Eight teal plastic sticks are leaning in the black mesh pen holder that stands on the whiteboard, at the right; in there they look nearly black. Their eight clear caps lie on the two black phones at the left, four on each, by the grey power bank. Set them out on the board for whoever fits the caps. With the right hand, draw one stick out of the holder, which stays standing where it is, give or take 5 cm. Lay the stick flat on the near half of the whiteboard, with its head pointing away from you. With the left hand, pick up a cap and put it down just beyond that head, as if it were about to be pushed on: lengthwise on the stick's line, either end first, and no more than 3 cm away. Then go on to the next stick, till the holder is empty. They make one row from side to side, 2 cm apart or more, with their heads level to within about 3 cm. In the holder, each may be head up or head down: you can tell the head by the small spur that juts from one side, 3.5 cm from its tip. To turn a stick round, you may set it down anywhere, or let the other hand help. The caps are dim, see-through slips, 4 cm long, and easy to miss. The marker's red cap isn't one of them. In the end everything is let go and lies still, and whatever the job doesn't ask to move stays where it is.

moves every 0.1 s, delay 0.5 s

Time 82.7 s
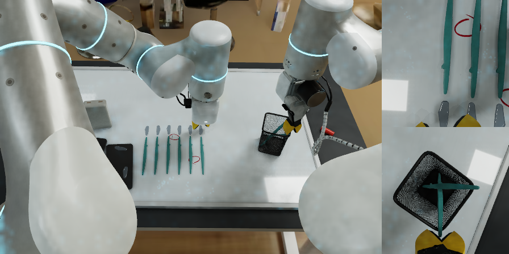C550 R574678398500600500594500533007e632536327 L513704424499600500400499498023e430554376

R508455477 L440498457
R508451477 L439499456
R506452483e485480446 L439499455
R505456488e483482454 L438499455
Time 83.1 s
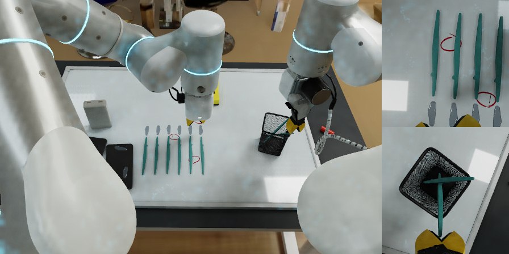C550 R576672395500600499594500533007e632533320 L507696419500600501400500499023e423547370

R504469493 L440498455499497500500
R502480498 L441498456499496500500
R500491499 L450499463499497500500
R500496500 L459499470
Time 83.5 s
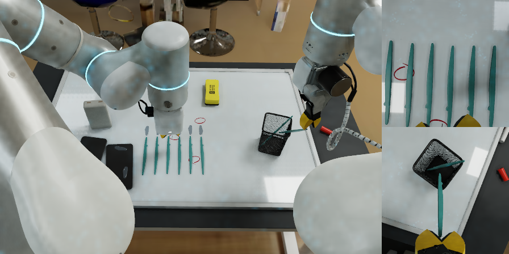C550 R578656386500600498594501533007e630526302 L486695404500600501400500500023e411539357

L475499481
L487499489
L496499496
L500499498
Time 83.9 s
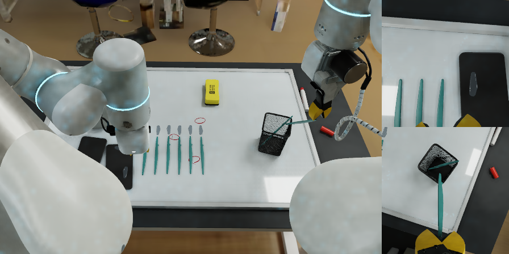C550 R580645384500600500595500533007e626522291 L465694389500600501400500499023e400533342

hold
hold
hold
hold
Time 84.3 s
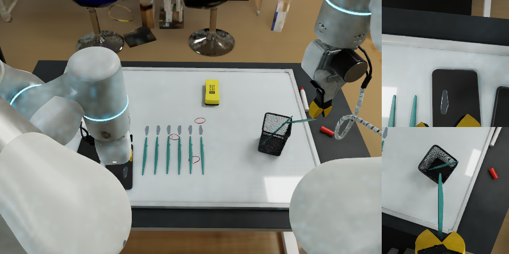C550 R579645384500600500595500533007e625522290 L456694382500600500400500498023e396531333

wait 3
R498500501 L500501500
R495500501 L500502500
R481501506500503500494 L500507500
R468501510500505500494 L500511499
R452501515500505500494 L499517499
R442502519500507500494 L499520499
R436508520500507499494 L499519499
R434515520499507499494 L499517499
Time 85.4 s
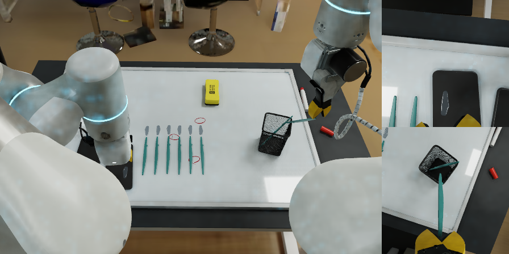C550 R578645384500600500595500531007e624521292 L457694382501600501400501497023e395532333

R433529519499506500494e474505574 L499511500
R434541520499506500494e475515580 L498507500
R441550515499505500494 L498503500
R450554513499504500494 L499502500
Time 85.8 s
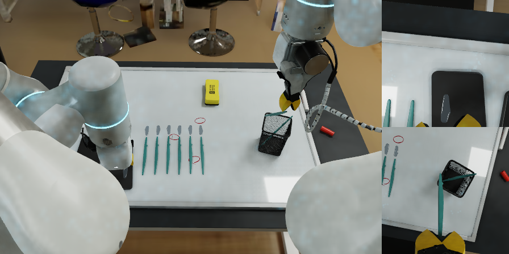C550 R559645390500600500598500519007e618517306 L457700382501600501400501497023e396536338

R469555499e485530557
R483554488498501500494e498533546
R491547474
R498543464
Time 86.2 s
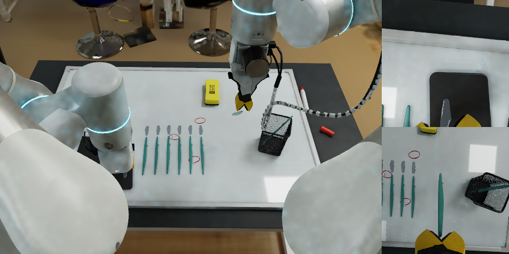C550 R537653397500600500600500507007e608517329 L457703382501600500400501497023e396538342

R502544460e500520521
R503547463e499526526
R500547474
R501546481
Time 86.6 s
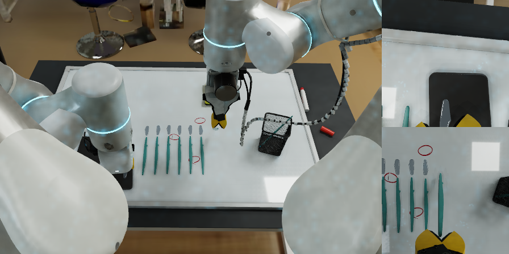C550 R523675398499600501600501501007e600527352 L457704382500600500400500497023e396538342

R502535489
R503525493e501521515
R502513498e507514507
R500505501
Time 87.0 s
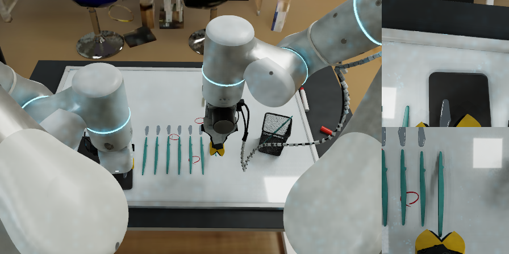C550 R522691386499600501600501501007e599535361 L457704382500600500400500497023e396538342

R501502501
hold
hold
hold
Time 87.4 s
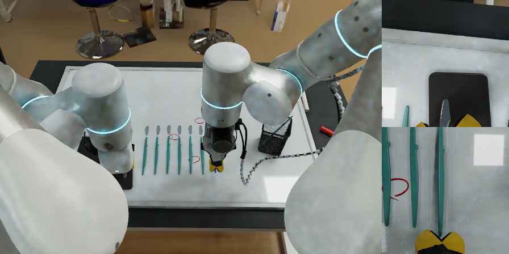C550 R523703382500600499600500502006e595542368 L457704382500600500400500497023e396538342

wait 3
R500500500500500500514 L500500500500500500477
R500499500500500500511 L500500500500500500477
R500497500500500500508 L500500500500500500489
R500496500 L500500500500500500494
R500485501 L500497500500500500494
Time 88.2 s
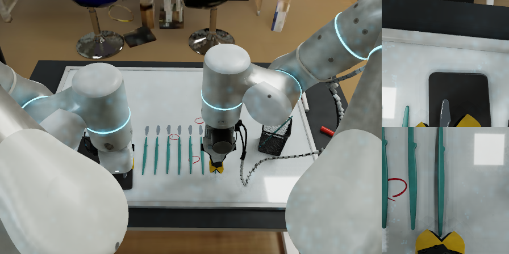C550 R523704382500600499600500502006e596543369 L457704382500600500400500497023e396538342

R500475501e519490483 L500494500500500500494
R505461506501493500500e530484471 L502486501
R511452511501487501500 L504481502
R525446521502477502500 L515484510
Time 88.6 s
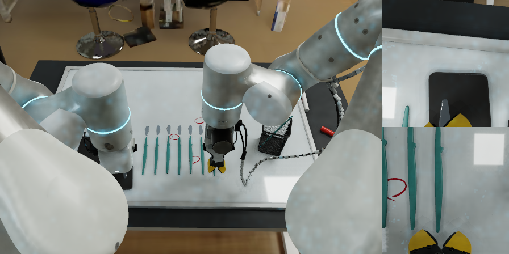C550 R523704382500600499600500502017e597543368 L457704382500600500400500497007e396538342

R539446528502467501500 L525491516
R550452534502461501500 L541496525
R554457538502457502500 L551499532
R558471538501457501500e537506459 L559499537501503499494
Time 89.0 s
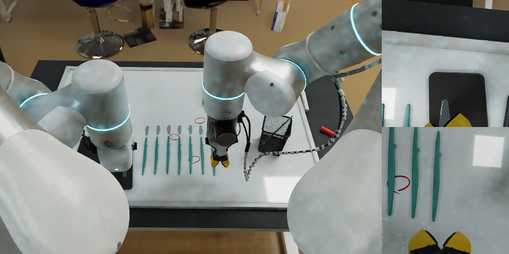C550 R525694382501600498599499510017e604539361 L456701382500600500400500497007e397537341

R559482539501458501500e531509465 L562499538501503499494
R561492535501457500500 L562500538
R562497534501458500500 L563500539
R557498530500462500500 L563500538
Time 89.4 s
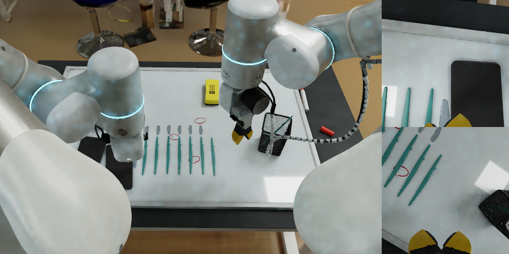C550 R542676392501600498578500563017e621536344 L466698388500600500400500495007e401536345

R552498528500466501500 L563499538
R537498520501478501500 L562499537501503499494
R526499512501489500500e506502488 L561499537
R512499505500494499500e500497496 L551500530
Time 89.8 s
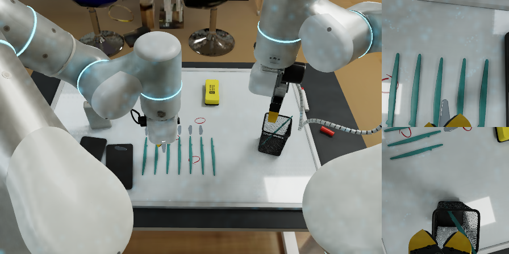C550 R561670405501600500527500596017e633541332 L484698401500600500400500496007e410541358

R506499501 L542500524
L525503514
L515504508
L505503502
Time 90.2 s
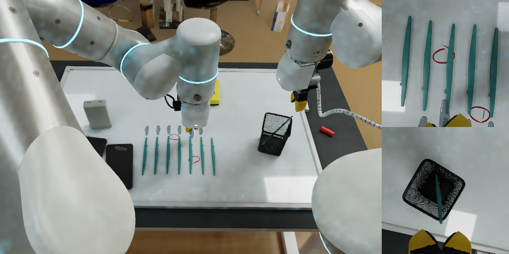C550 R580670415500600500477500597017e643548323 L506698415499600500400499498007e422548370

L502501500
hold
hold
hold
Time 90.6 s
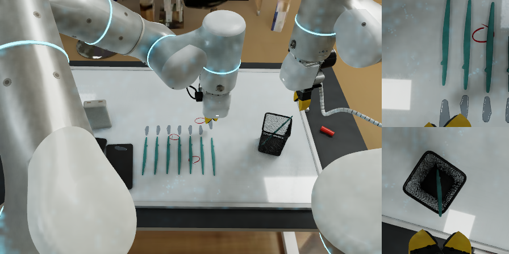C550 R583670416500600500472500596017e643548322 L521698424500600501400500499007e431555377

hold
R497501499500498500500 L500501498
R494503498500496500500 L499502495
R490509497500495501500 L499507495
R488515496500494501500 L498513495
R492520496499496500500 L498516496
R495521497 L498516498
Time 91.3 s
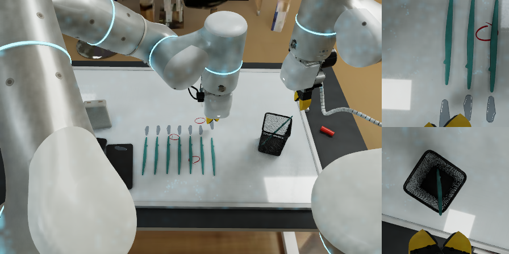C550 R583669416501600500471500596017e643548322 L522699425500600501400500499007e432556378

R497516498 L499511499
R499511499 L499507500
R499506499 L499503500
R499503500 L499501500
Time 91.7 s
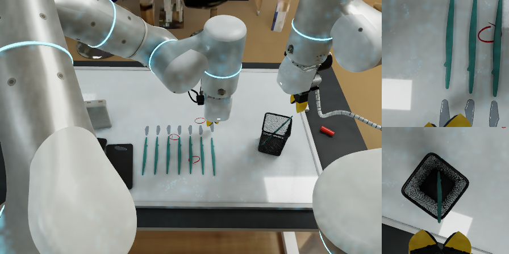C550 R581672416501600501465499594017e643549323 L522701424501600501400501499007e433556378

R498501500
R498501500
R498501500
R498501500
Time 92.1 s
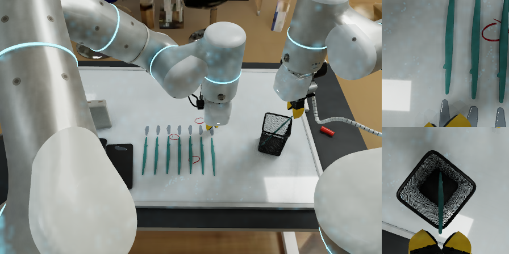C550 R580677416501600500464500593017e643552326 L522705423501600501400501499007e434558379

hold
hold
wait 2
R500500500500500500483 L499500500500500500517
R500500500500500500483 L499500500500500500517
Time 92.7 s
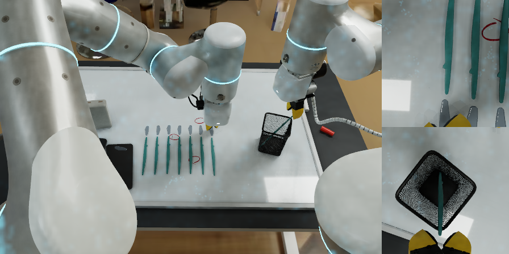C550 R580678416501600500464500593017e643552327 L522705423500600501400501499007e434558379

R500500500500500500494 L500497500500500500513
R500500500500500500494 L500494500
R501497500500500500494 L499484499
R502494500 L497474498
R508486502 L486471492
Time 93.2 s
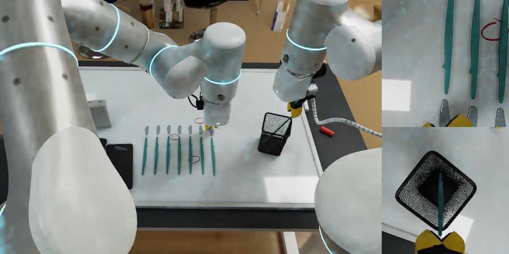C550 R580678416501600500464500593007e643552327 L522706423500600501400500499016e434558379

R513479504 L476473486
R520468508 L458484474
R525461510 L447492467
R527453513 L439498462
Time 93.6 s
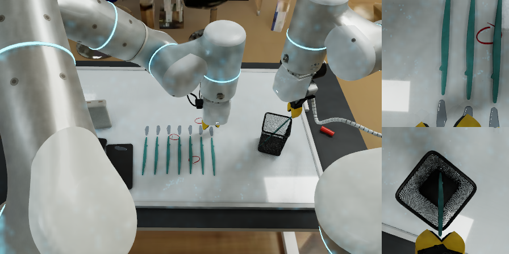C550 R580678416501600500464500593007e643552326 L521703422500600500400500499023e432556378

R527449513 L439499461
R521450511 L449499467
R517454509e491479480 L458500473499498501500
R509467506e491483486 L475499484
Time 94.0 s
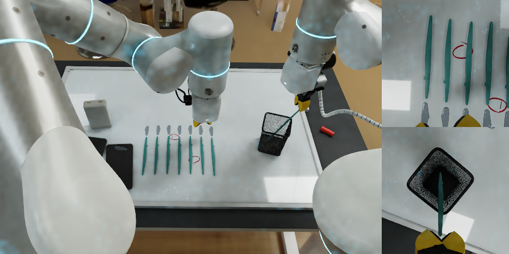C550 R585670416500600498463502593007e643548321 L511694416501600501400501500023e423548370

R506479503 L486499491
R502491500 L496499497
R501495500
R501498500
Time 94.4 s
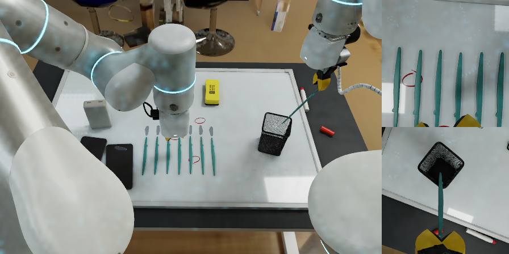C550 R593652420500600499464501593007e642543313 L491694403500600501400500499023e412541359

hold
hold
hold
hold
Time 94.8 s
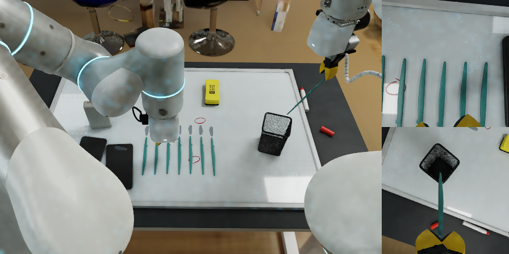C550 R595645421500600500464500593007e640539310 L486694399500600501400500498023e409539355

R497500499500502500494 L498500500500498500500
R495500498500504500494 L496500500500496500500
R483500494500514500494 L485500502500485500500
R471501491500523500494 L476500503500475500500
R455502486500532500494 L462501505500464501500
R445503482500539500494 L453501506500457501500
R439505479499541500494 L447500507500454501500
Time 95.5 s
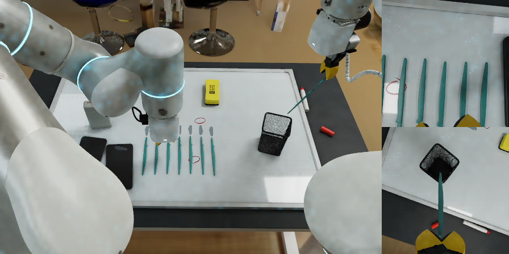C550 R595645421501600500465500594007e640538310 L486694399500600501400500497023e409539355

R438508478499542500494e455468525 L445500508500452501500
R439518478499543499494e453471528 L449500508500456501500
R442528475498543499494 L453501507500461501500
R441542474498543500494 L465501505500472501500
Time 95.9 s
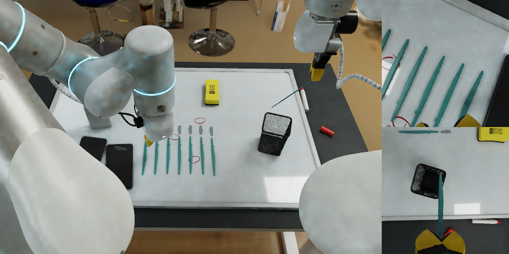C550 R583644417500600501510499599007e633532314 L476694400501600501410501455023e409537353

R443551474499543500494 L474501504500482501500
R452558473501536501494e471505543 L488500503500491501500
R460560474505529501494e476511541 L494500502
R473556473504518502494 L499500502
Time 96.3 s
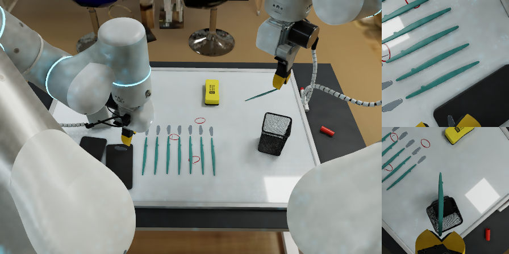C550 R559647410500600502572499570007e616521324 L458694402501600500457501410023e408533349

R486553468500508500494
R497550463498504499494
R501547460e497521529
R503547464e504528531
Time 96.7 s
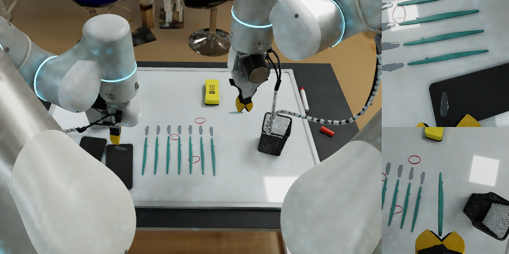C550 R537664404500600507599499515007e601518338 L450694403500600500478500402023e408532348

R499546473
R501542483
R503537487e499528527
R502523494e514524515
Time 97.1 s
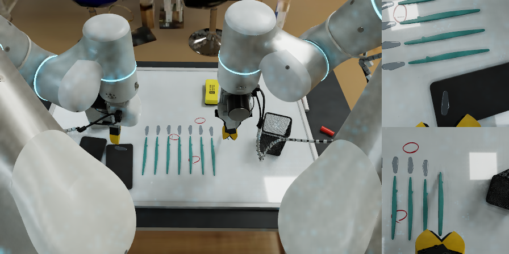C550 R531681396499599512600501501007e592521350 L450694404499600501479500402023e408532348

R499512499
R499504501
R500502499e506504501
Re506503500
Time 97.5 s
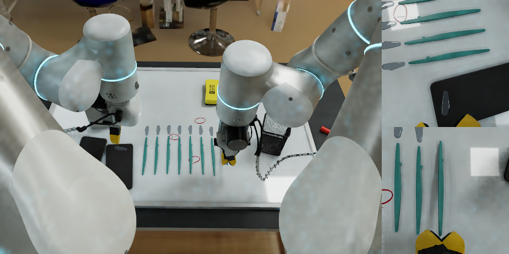C550 R532699384500599510600500502006e590531362 L450694404499600500479500402023e408532348

hold
hold
hold
R500500500500500500514 L500501499
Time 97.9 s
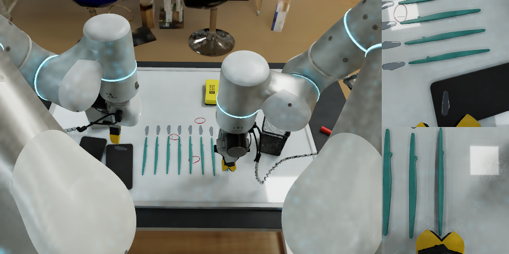C550 R532704384500600510600500502006e593537366 L450694404499600500479500402023e408532348

R500500500500500500511 L500502499500498500500
R500499500499500500508e515506497 L499506499
R500497500e520507496 L499511499
R506487502495500501500 L499516498
R515480500491500500500 L500519498
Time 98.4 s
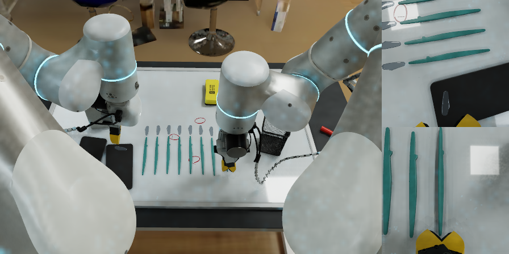C550 R532704384500600509600500502007e595538365 L450694404499600500479500402023e408532348

R530468501494502500500 L499518498
R542460500497501500500 L499517498
R554454501 L499511499
R560451501 L499506499
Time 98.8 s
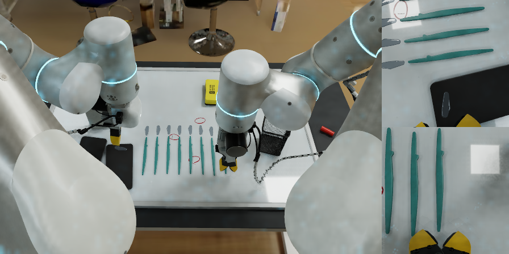C550 R531703383500600509600500502016e598539365 L450696404499600501481501402023e409533350

R555452501501503500500 L500502500
R547453501501503500500e517478427
R529462500e506483447
R518470500
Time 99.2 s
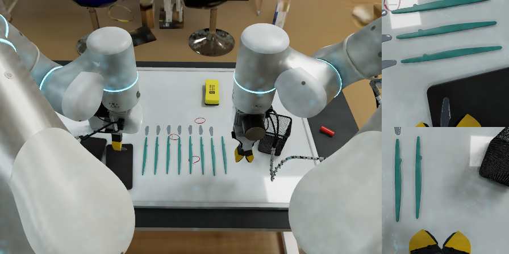C550 R544690384500600499600500505016e613533348 L450703404499600501481500402023e410537355

R506483498
R502491499
R500497497
R499499497
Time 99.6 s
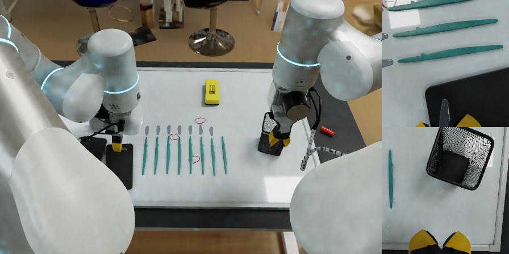C550 R564673384500600499600500503016e623525322 L450704404499600500480500402023e410538356

R499500497
R499501497
R500501497
R500501497
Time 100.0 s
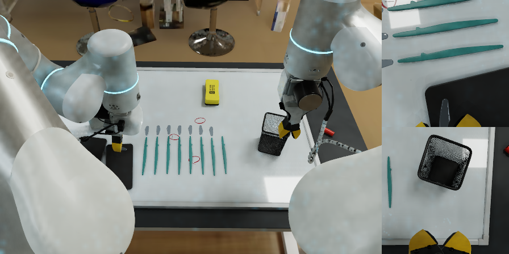C550 R567666385500600500600500502016e623522314 L450704404499600500480500402023e410538356

R499501498
R499500498
hold
hold
hold
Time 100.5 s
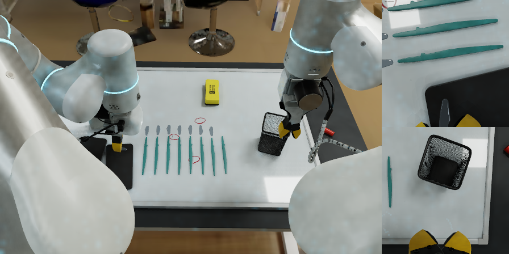C550 R567666385500600500600500502016e623522313 L450704404499600500480500402023e410538356

hold
L500500500500499500477
L500500500500499500477
L500500500500500500489
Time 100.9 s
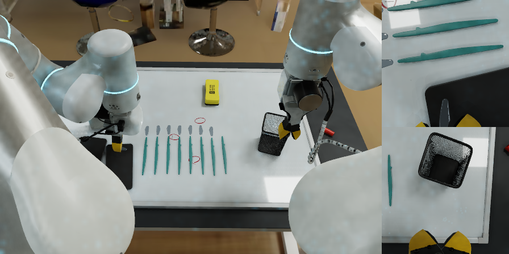C550 R567666384500600499600500502016e623522313 L450704404499600500480500402023e410538356

L500500500500500500494
L500497500500500500494
L500493500500500500494
L502486501500501500494
L505481502500502499494
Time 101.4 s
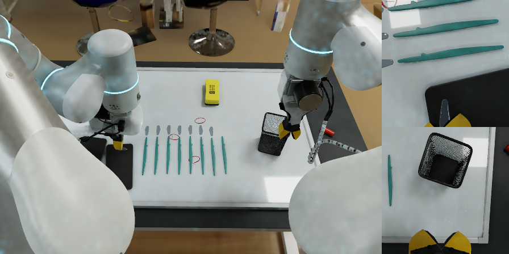C550 R567666384500600499600500502016e623522313 L450704403499600500481500402007e410538355

L520485506501508499494
L532491509501514500494
L552497512500523500494
L564499515500528499494
L572499519500530499494
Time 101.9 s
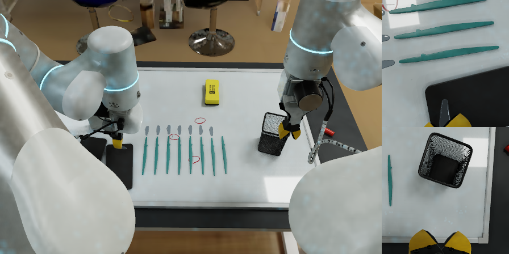C550 R567666384500600499600500502016e623522313 L450702403499600500480500402007e410537354

L572499519500530499494
L574499520500530499494
L574499519500530499494
L574499520501530498494
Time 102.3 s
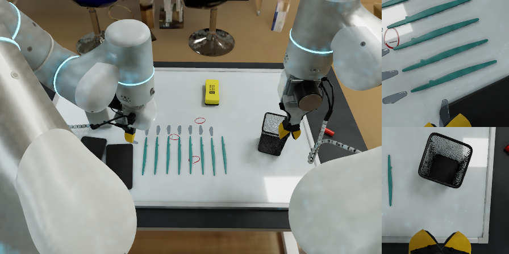C550 R567666384500600499600500502016e623522313 L462698407499600500457500410007e413536356

L574499519501530498494
L572500518500529499494
L572500518500529499494e522530524
L561500516501523499494e519528520
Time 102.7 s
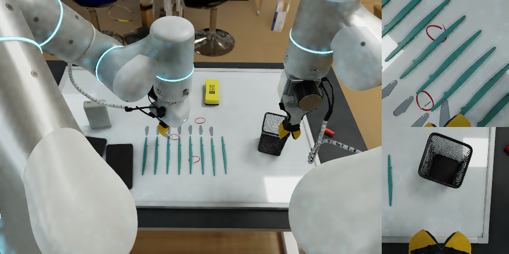C550 R567666384500600499600500502016e623522313 L488698414498600500423499437007e421542366

L551500512500518498494
L532502507500511499494
L518503505500504499494
L507503502
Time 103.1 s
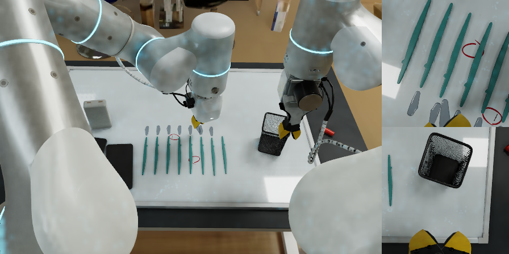C550 R567666384500600499600500502016e623522313 L514698421499600500403499476007e430551375

L501502501
hold
hold
hold
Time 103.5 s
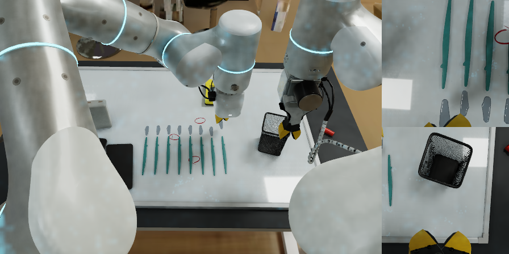C550 R567666384500600499600500502016e623522313 L530698425500600501400500498007e435559380

hold
L499501500
L498502499
L498507499
L499512499
L499515499
L499516499
L499511499
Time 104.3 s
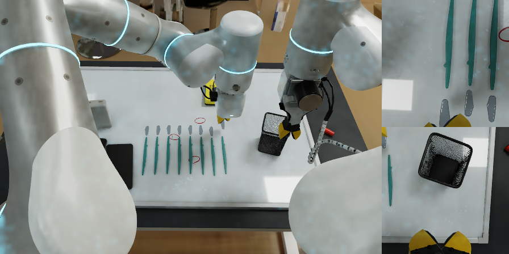C550 R567666384500600499600500502016e623522313 L531699425500600500400500499007e436560381

L499507499
L500503500
hold
hold
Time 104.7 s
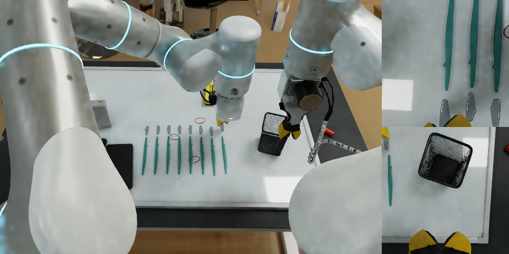C550 R567666384500600499600500502016e623522313 L531703425501600500400501498007e438561381

hold
L499500500500500500517
L500499500500500500517
L500498500500500500513
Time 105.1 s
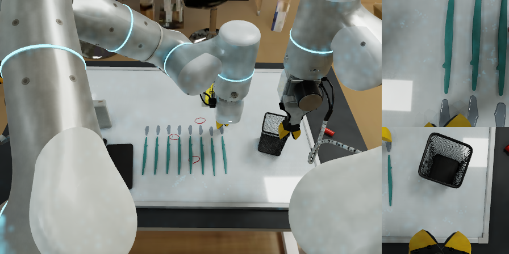C550 R567666384500600499600500502016e623522313 L531705425500600500400500498007e439562382

L500496500
L498487500
L495478500
L484464502
L473456503
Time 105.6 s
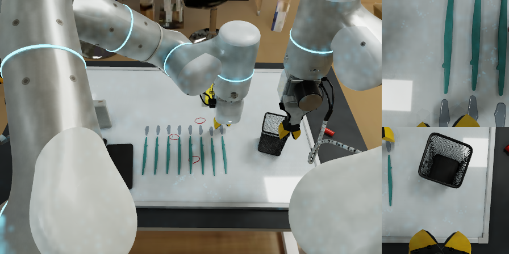C550 R567666384500600499600500502016e623522313 L530706425500600500400500499022e439562382

L464451505
L460451505
L469459504
L479467503
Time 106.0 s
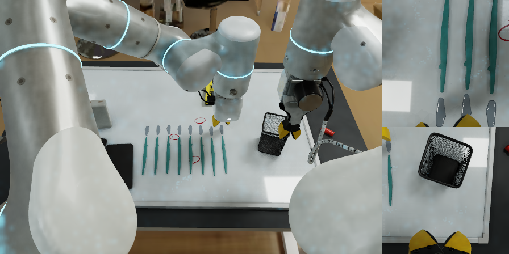C550 R567666384500600499600500502016e623522313 L529701424500600500400500499023e435559380

L492480500
L499488500
L500495499
L500497499
